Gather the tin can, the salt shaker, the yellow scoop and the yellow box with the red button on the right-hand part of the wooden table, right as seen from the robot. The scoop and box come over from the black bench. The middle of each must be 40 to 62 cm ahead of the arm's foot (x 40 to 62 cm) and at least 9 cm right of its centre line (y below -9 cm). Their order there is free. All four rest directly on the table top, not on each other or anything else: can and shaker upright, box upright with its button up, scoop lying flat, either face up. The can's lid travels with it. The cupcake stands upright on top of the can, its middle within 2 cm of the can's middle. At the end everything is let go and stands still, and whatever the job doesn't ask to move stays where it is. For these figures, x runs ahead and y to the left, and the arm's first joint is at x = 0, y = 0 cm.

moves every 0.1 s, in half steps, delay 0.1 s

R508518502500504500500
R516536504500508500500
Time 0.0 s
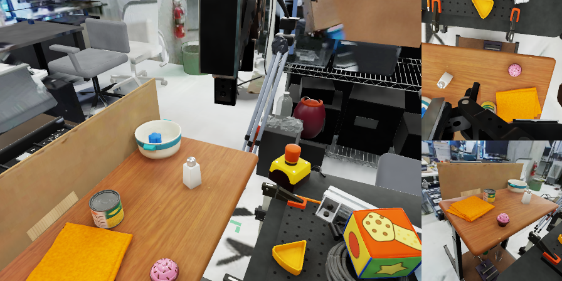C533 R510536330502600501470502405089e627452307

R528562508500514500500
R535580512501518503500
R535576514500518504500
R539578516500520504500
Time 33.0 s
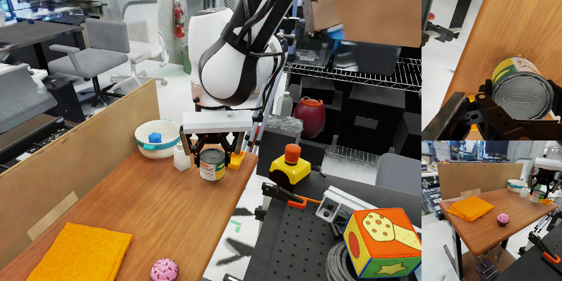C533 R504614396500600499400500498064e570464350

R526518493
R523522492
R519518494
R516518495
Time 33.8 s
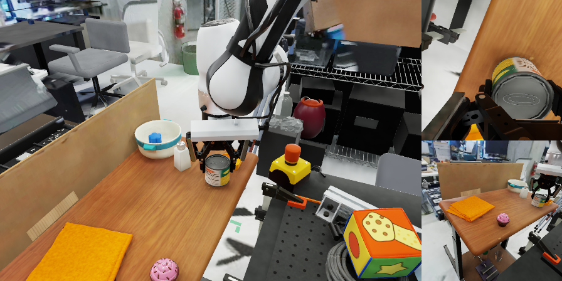C533 R507619396500600499400500498064e569465352

R514512494
R514508494
R514508494
R514508494
R514508494
R514508494
R514508494
R514508494
R514508494503498499526
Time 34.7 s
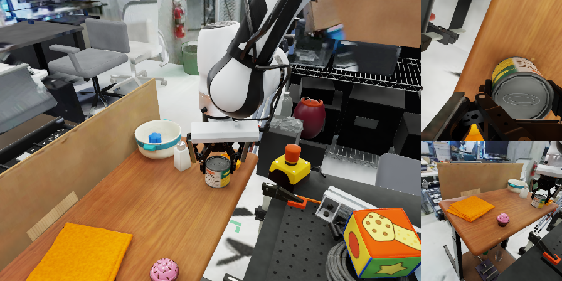C533 R507620396500600499400500498064e568466352

R514508494503498499526
R514508494501498498526
R512506495501498498518
R506500497501500498508
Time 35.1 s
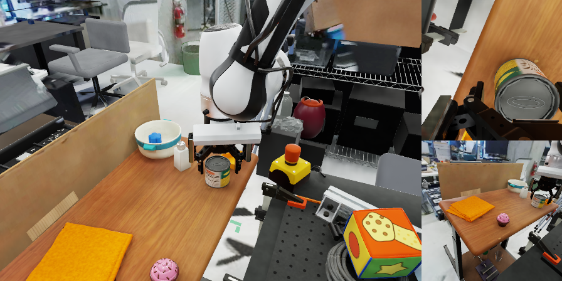C533 R509621395500600499400500497086e568466352

R503496499
R501494498
R501494498
R501494498
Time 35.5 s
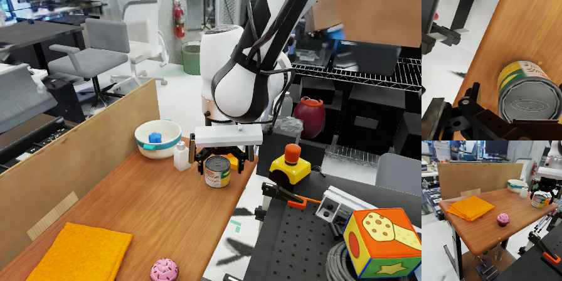C533 R509622395500600499400500497089e568466353

R499494497
R501494498
R501494498
R501476498
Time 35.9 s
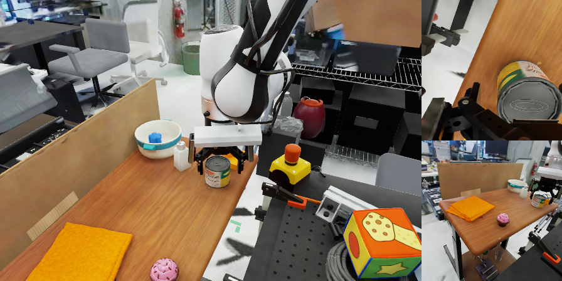C533 R509622395500600500400500497089e568466352

R503456499
R511424501
R522398498
R560392502
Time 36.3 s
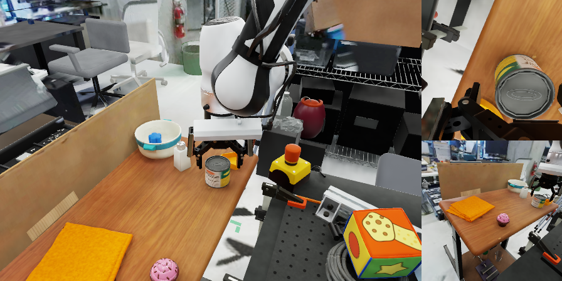C533 R508616396499600501400499498089e571463350

R594396502
R615422504496498500485
R622446504496498500485
R614466502494496499488
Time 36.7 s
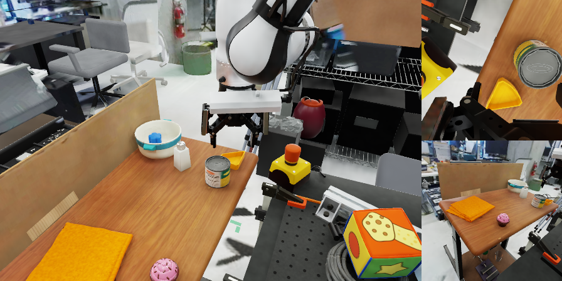C533 R519602399500600502400500499081e582456342

R608480501494496499500
R603486502494496499500
R599488505496496500500
R569490503
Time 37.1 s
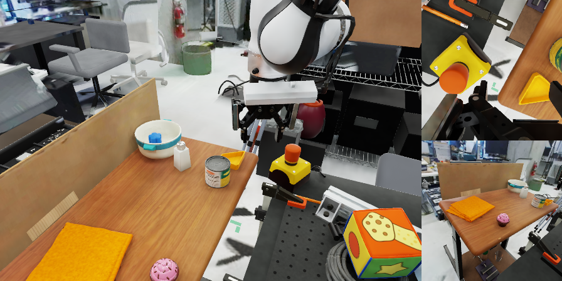C533 R535600400501600502400501498074e590452336

R561494505
R552498505
R551500507
R545502508
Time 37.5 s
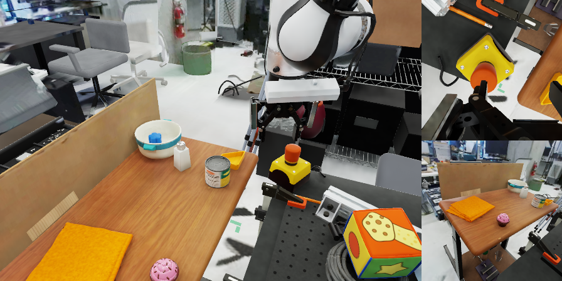C533 R545599400502600501400502498074e594451334

R537500511
R524498510
R518500509
R515502510
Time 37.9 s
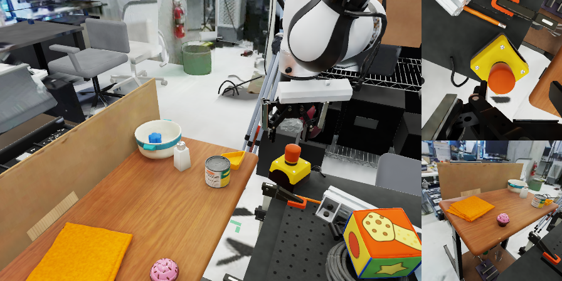C533 R550600401502600500400502498074e596450333

R518506509
R519508510
R519508510
R519508512
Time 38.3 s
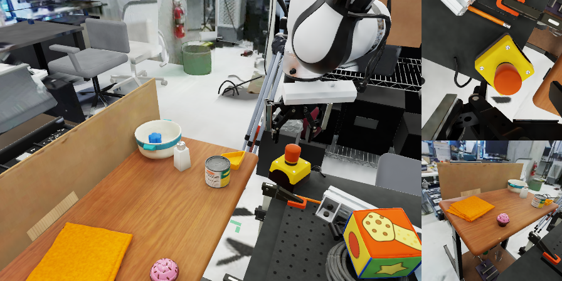C533 R553601401501600500400501498074e596450333

R511506513
R507504513
R503502511
R503502511
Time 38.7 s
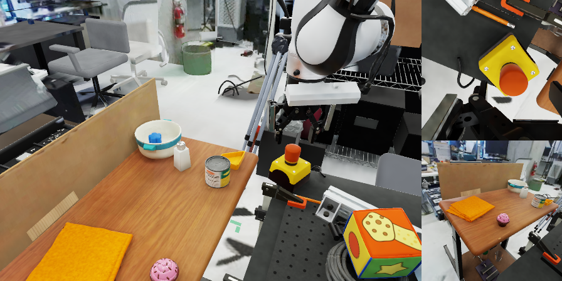C533 R554601401501600500400501499074e596450334

R503502511
R502502510
R499502506
R496502503
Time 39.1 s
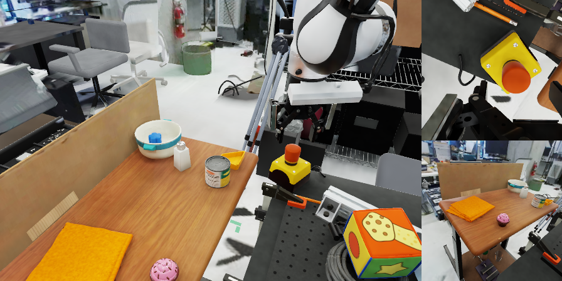C533 R555601402501600501400501497074e597450334

R495502502
R493502501
R495502502
R496502503
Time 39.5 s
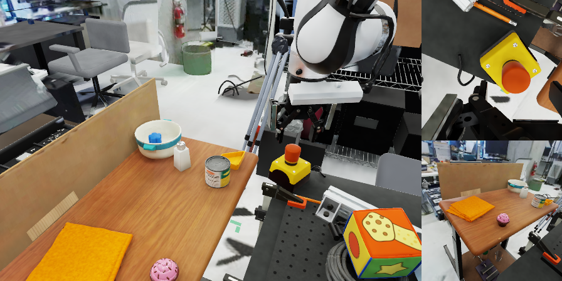C533 R555601402500600500400500497074e597450334

R498502504
R500500504
hold
hold
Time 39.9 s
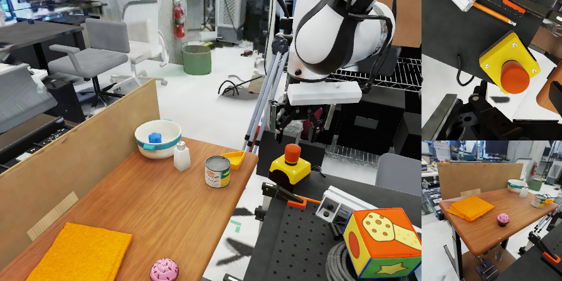C533 R555602402500600500400500497074e596451334

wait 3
R500518500
R500538500
R499554502
R500564500
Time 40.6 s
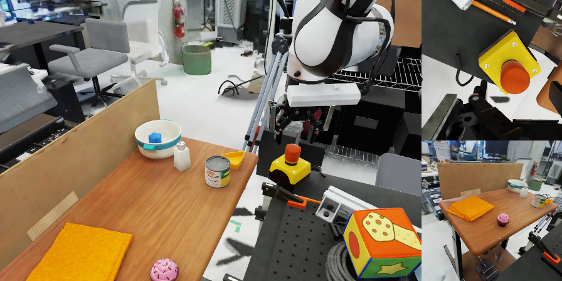C533 R554604402500600500400500497074e595451336

R502558501
R501546503
R500528504
R499514506
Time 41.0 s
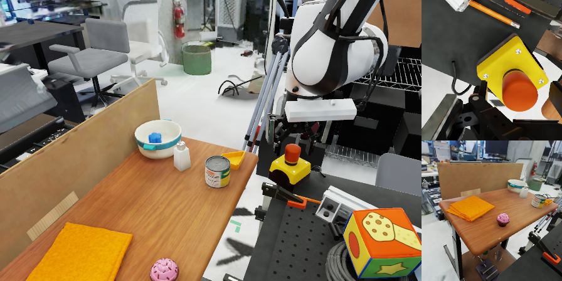C533 R555612402500600500400500497074e591454343

R499504506500502500493
R500500504500502500493
R501498503500502500460
R500500500500502500460
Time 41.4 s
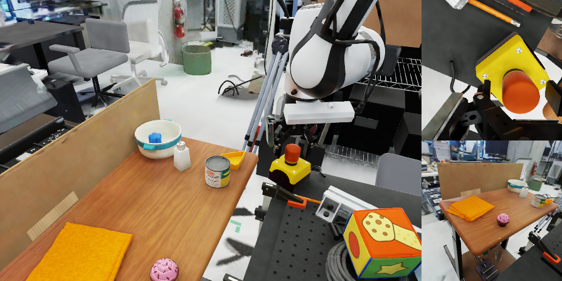C533 R555613403500600500400500497065e590454345

R501500498500502500460
R499498497500500500460
R499498497500500500460
R499498497500500500461
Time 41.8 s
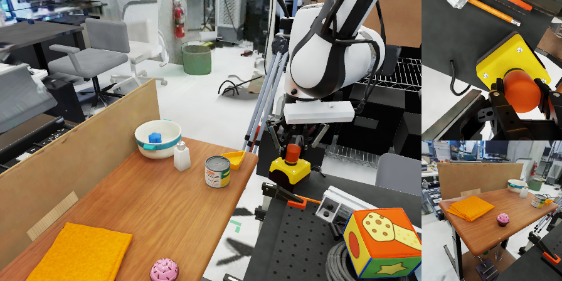C533 R555613403500600500400500497039e590454345

R499484497500500500462
R499468497500500500462
R499440497
R501414498
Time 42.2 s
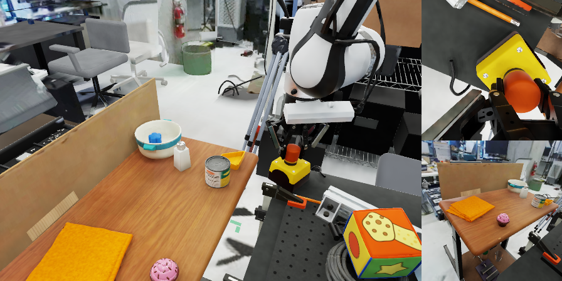C533 R554612403500600500400500497039e590454344

R503402499
R504402497
R506426494
R506452492
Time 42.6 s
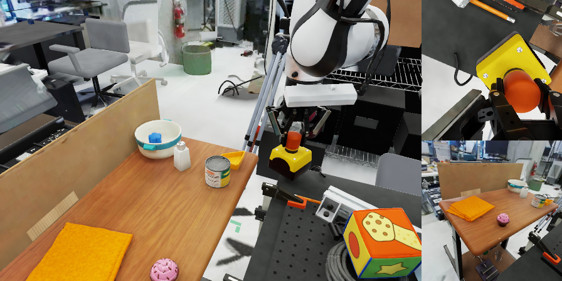C533 R554602404500600500400500497039e595451337

R507474490
R508486489
R507490488
R507490488
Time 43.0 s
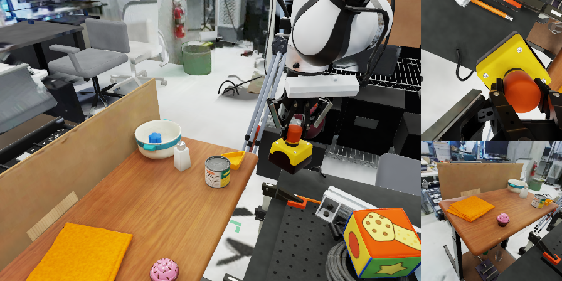C533 R554599404500600500400500498039e597450333

R506490489
R504490493
R505490496
R503494499
